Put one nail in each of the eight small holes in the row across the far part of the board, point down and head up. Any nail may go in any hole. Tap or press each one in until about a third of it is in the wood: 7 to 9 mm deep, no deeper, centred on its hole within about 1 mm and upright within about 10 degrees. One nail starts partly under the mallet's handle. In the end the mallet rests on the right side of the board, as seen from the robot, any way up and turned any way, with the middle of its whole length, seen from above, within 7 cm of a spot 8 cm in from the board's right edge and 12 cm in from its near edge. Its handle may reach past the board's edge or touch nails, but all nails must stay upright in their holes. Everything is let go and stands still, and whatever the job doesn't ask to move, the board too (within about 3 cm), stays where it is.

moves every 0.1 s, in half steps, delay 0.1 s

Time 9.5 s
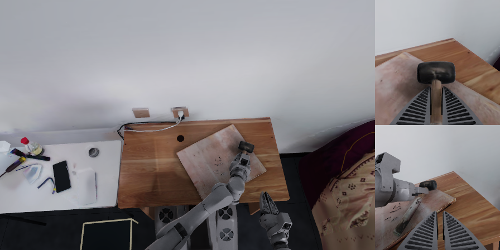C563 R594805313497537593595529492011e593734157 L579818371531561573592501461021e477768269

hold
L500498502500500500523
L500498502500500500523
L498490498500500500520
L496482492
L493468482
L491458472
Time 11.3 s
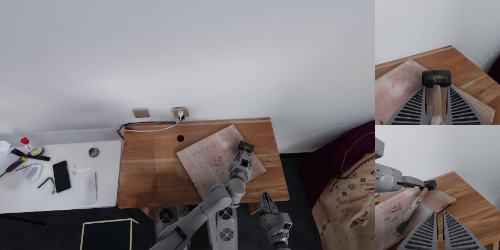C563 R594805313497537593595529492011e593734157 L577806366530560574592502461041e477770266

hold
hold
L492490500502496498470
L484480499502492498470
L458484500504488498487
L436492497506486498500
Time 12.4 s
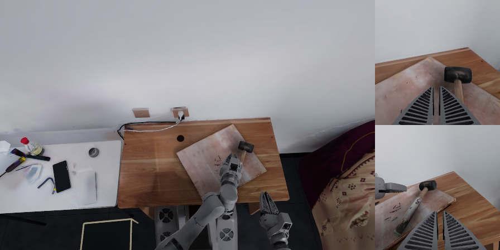C563 R594805313497537593595529492011e593734157 L559805364521557580597501474011e473777254

L446520503506488500500
L444522503506488498500
L446524501504490498500
L464514502504494500500e487508475
L472512505504494500500e493506480
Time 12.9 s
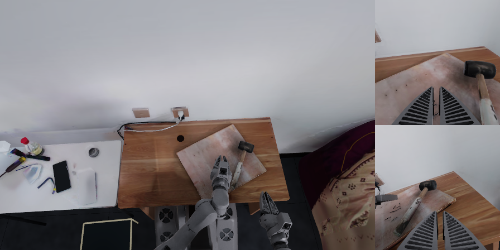C563 R594805313497537593595529492011e593734157 L546811364514554583599502483011e466781247

L478516503502494498500
L476516505504494500500
L480512505504494500500
L486510503
L492504504
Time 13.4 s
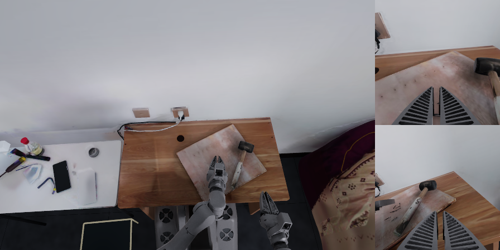C563 R594805313497537593595529492011e593734157 L541814365510553584599501487011e464782244

L492504506e505502490
L494504506502496500500e507502490
L498506502
L500504504
L500504504
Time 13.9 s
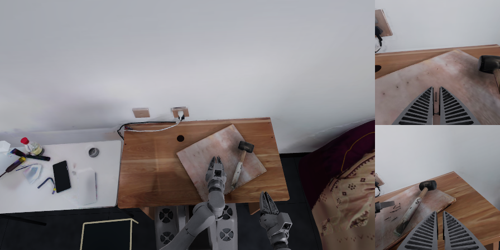C563 R594805313497537593595529492011e593734157 L540817365508553585599502489011e465782242

L498504504
hold
L500498502
L500496502
L500496502
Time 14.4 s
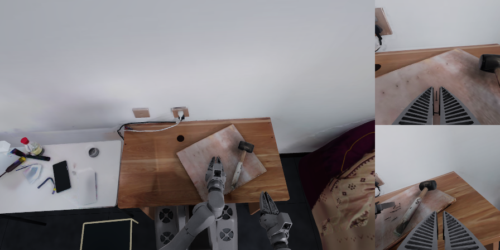C563 R594805313497537593595529492011e593734157 L539818365509553585599501489011e464783242

L500496502
hold
L500504504
L500512504
L500514502
L500510502
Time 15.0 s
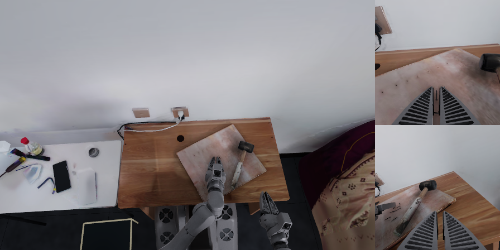C563 R594805313497537593595529492011e593734157 L539819366509552585599501489011e464783242

L500506502
L500506502
L500504500
L500504500
L498504500
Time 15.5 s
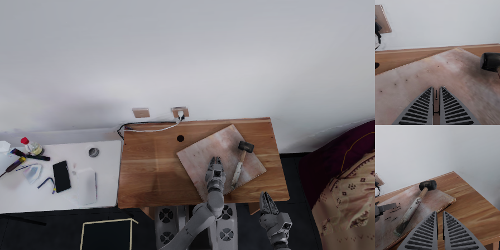C563 R594805313497537593595529492011e593734157 L539820366509552585599501489011e463783242

L498504498
L500504498
L500504500
L498504500
L498504498
L500504498500502502488
L500504498500502502488
L502504498
L502504498
L502504498
L502504498
L502504498
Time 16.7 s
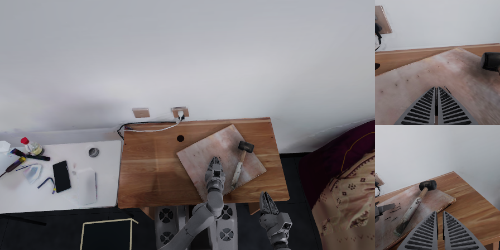C563 R594805313497537593595529492011e593734157 L539820366509551585599502489001e463783242

L502504498
L502504498
L502504498
L500490498
L500474498500502502500
L494470500505516514500
L492472504509528524500e457498516
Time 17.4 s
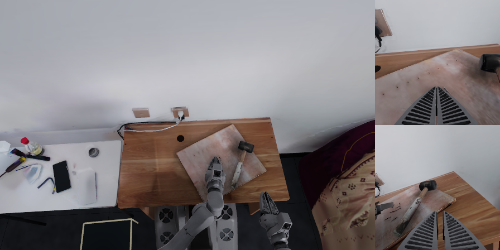C563 R594805313497537593595529492011e593734157 L539817366510551586599504486000e461782243

L484476505512538535500e430488532
L480478505514544541500
L473480511518546545500
L467480514520544545500
L465480516520544545500
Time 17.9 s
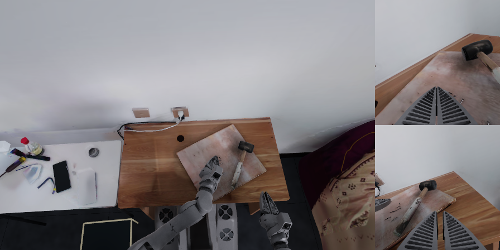C563 R594805313497537593595529492011e593734157 L539813365527547584582535454000e442776254

L463480520520544545500
L461478524520544545500
L463476526520544543500
L466470528522544541500
L468470528522544541500
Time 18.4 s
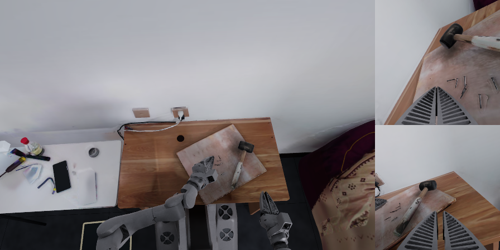C563 R594805313497537593595529492011e593734157 L534812365544550575537566435000e421754272

L472470529522544541500
L474468529522544541500
L475470527520544541500
L477472525520546539500
L481474525520546539500
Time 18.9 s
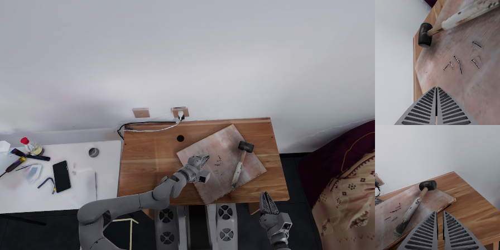C563 R594805313497537593595529492011e593734157 L529811366553557562483579442000e411729282

L481480521520546541500
L483482519520546541500
L483484515518546539500
L487486513518548539500
L489488511518548541500
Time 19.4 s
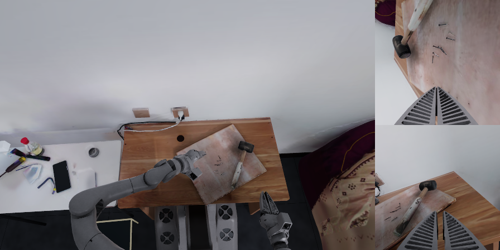C563 R594805313497537593595529492011e593734157 L524810369553569549436571471000e411713287

L489490511518548541500
L491492510518548541500
L489496509516548541500
L492496508516548541500
L492498508516548541500
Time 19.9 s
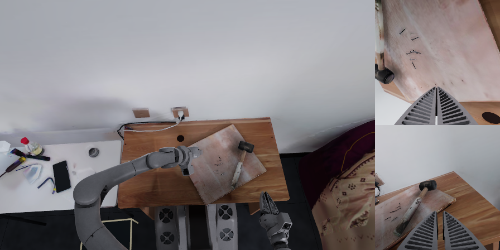C563 R594805313497537593595529492011e593734157 L519811370544581539411543513000e419701294

L492500506516548541500e553468527
L494502506516544539500e549474523
L496506502514540535500
L496508502511534529500
L500506502509528522500
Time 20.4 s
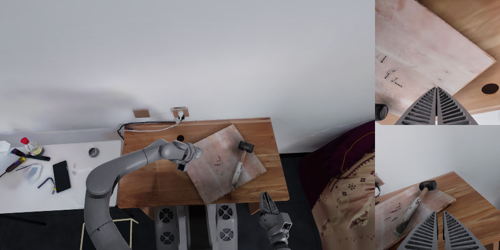C563 R594805313497537593595529492011e593734157 L516813372529589536414508550000e431694300

L500514502505514512500
L500522500502504504500
L498518500
L504506500
L506500502
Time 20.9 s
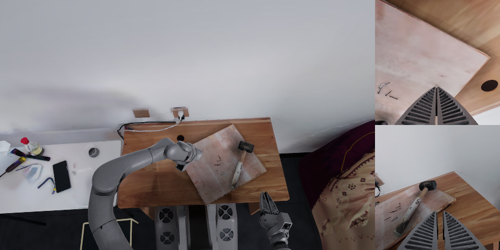C563 R594805313497537593595529492011e593734157 L514817372525590536419499558000e435693301

L504500502
L504498502
L504498502
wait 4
L502508500
L502514502
L500512502
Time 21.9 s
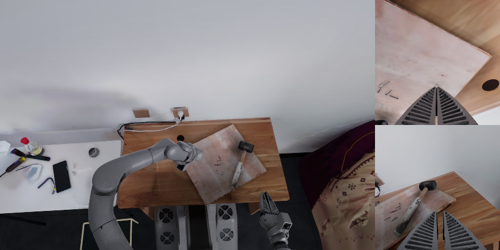C563 R594805313497537593595529492011e593734157 L515817372525590537419499558000e435694301

L500510500
L500512500
L500510500
L500506500
L500508502
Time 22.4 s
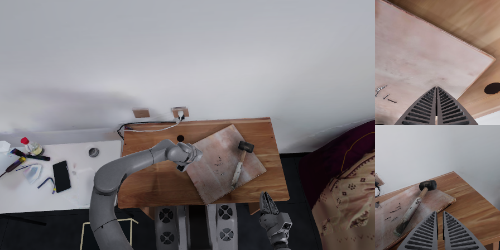C563 R594805313497537593595529492011e593734157 L515820372525590536419499558000e436695302

L500508502
L500508500
L502508500
L502506500
hold
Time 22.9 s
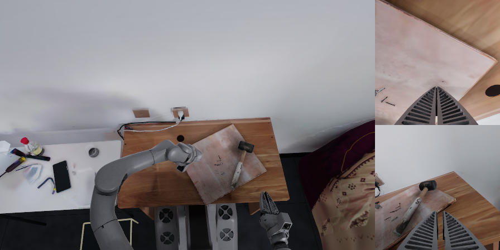C563 R594805313497537593595529492011e593734157 L515821373525590536419499558000e436696302

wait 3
L502500500500500498514
L502498502500500498512
L504494506498500500509
L503486510
L506486506
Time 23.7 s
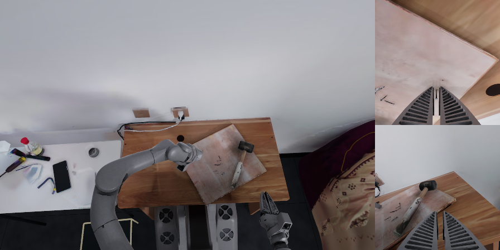C563 R594805313497537593595529492011e593734157 L515821374526590536419500558010e437696302

L506490502
L504494498
L504496496
L502496496
L502496496
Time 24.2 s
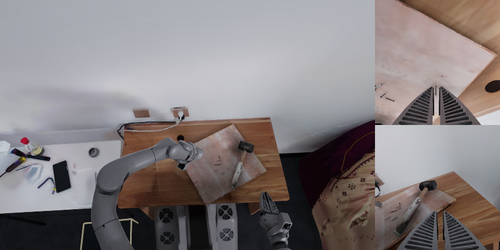C563 R594805313497537593595529492011e593734157 L516820375526590536419500558010e438696302

hold
hold
hold
hold
L500500502500500500489
L498500502500500500489
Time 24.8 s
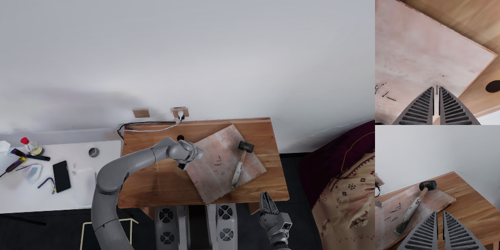C563 R594805313497537593595529492011e593734157 L516820374526590536419500558006e438695302

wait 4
L500504498
L500508498
L498512496
L498514496
L498514494
L498516494
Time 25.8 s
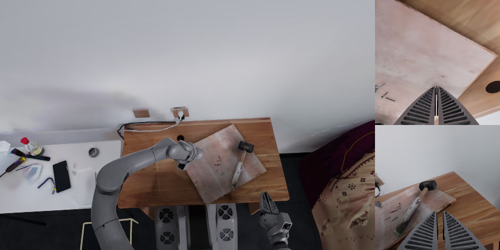C563 R594805313497537593595529492011e593734157 L516820374526590536419500558003e438696302

L498516494
L498516492
L500506500
L502500504
hold
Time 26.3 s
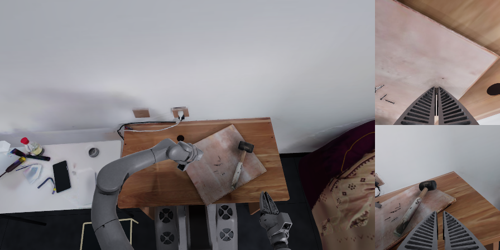C563 R594805313497537593595529492011e593734157 L516821374526590536419500558003e438697302

hold
hold
hold
L500502500500500500514
L500500500500500500509
L500486498500500500507
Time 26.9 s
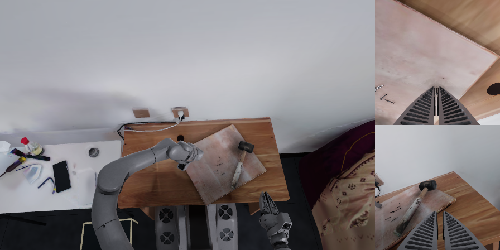C563 R594805313497537593595529492011e593734157 L516821374526590536419500558008e438696303

L502472496
L506466492492488494500
L511466489485476485500
L513472487479466481500
L515476485473460477500
